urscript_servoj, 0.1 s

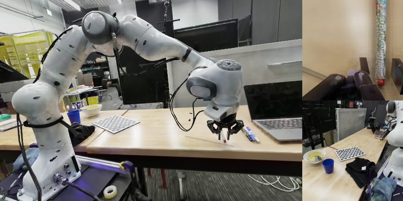R joints -52 40 -23 -95 52 129 71, 292 -636 20, 39 4 -92, 8 -100 -1, 30. Camera -380 -594 367, 90 37 -23, 35 -93 -12
servoj([-0.9011, 0.7025, -0.4034, -1.6644, 0.9029, 2.2543, 1.2316])
rq_move(167)

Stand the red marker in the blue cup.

servoj([-0.9111, 0.7246, -0.3783, -1.6537, 0.9416, 2.2811, 1.2135])
